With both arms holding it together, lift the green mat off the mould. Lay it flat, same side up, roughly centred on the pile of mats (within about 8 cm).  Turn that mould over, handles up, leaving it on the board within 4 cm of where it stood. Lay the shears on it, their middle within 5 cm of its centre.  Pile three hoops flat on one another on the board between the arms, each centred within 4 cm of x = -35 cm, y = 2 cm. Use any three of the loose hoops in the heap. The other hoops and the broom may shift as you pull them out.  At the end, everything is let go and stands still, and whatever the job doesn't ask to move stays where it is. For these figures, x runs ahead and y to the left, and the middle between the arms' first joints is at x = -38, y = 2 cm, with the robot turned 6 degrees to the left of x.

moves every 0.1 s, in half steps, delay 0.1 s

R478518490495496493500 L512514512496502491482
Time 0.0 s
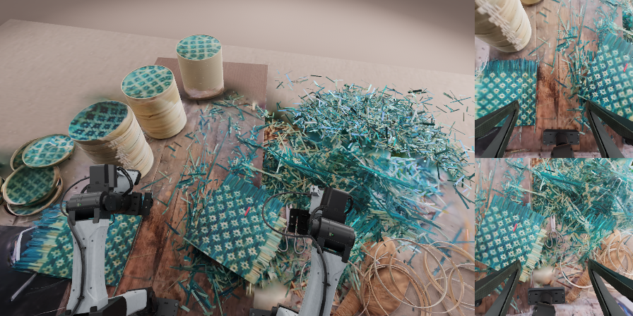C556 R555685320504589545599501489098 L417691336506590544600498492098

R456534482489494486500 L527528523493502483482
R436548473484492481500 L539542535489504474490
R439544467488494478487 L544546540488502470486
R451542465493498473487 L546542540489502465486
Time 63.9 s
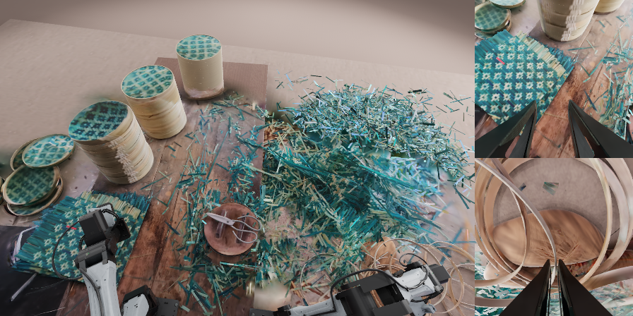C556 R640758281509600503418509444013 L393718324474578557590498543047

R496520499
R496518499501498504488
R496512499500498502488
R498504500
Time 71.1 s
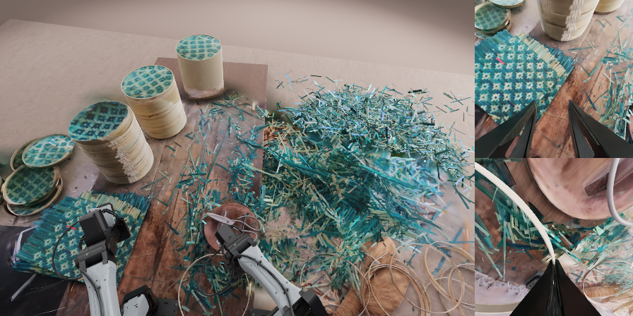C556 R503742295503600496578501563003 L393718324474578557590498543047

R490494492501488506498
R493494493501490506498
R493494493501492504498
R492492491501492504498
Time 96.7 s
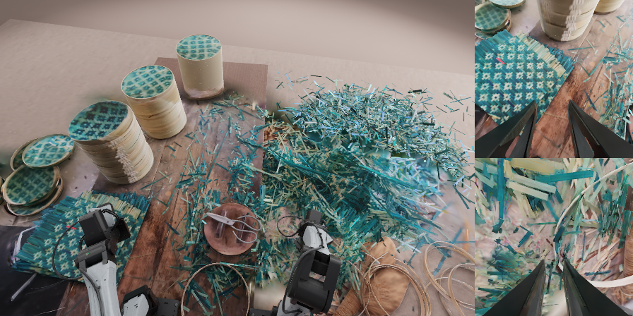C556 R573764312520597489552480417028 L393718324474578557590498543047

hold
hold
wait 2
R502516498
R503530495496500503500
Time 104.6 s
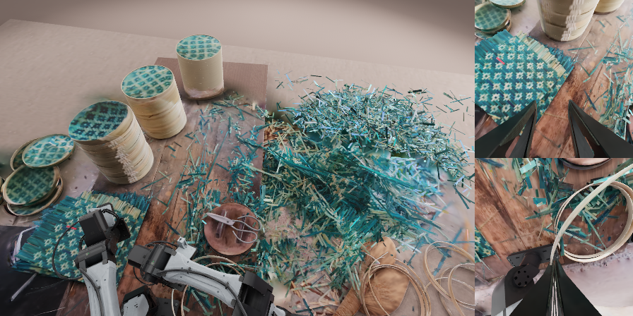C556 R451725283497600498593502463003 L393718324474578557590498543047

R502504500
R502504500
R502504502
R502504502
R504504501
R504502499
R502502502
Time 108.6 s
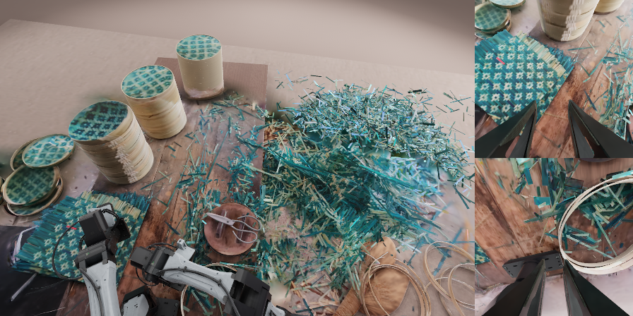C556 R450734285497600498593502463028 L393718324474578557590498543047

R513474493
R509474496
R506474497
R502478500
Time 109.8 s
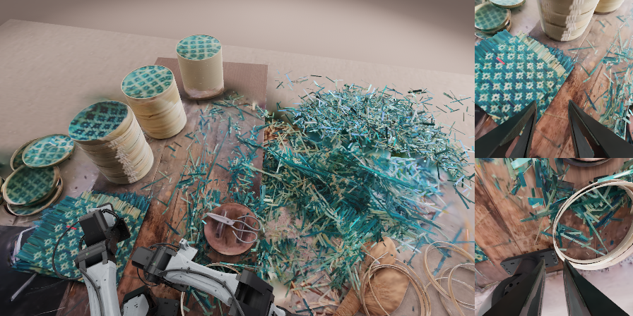C556 R452731284498600497593501463028 L393718324474578557590498543047

hold
hold
hold
hold
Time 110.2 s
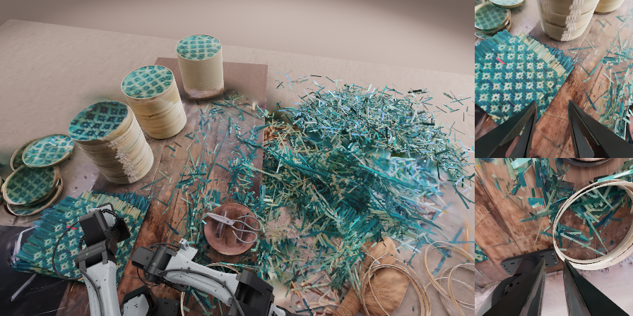C556 R452731284498600497593501463028 L393718324474578557590498543047

hold
hold
hold
hold
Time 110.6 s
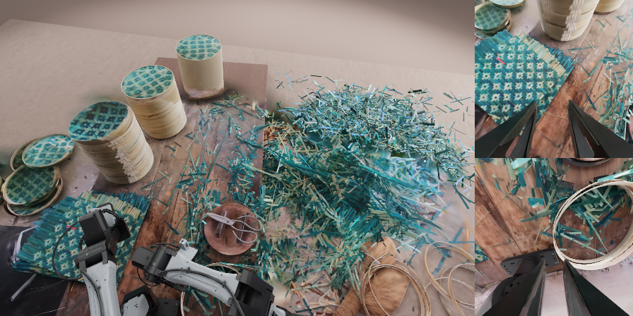C556 R452731284498600497593501463028 L393718324474578557590498543047

done
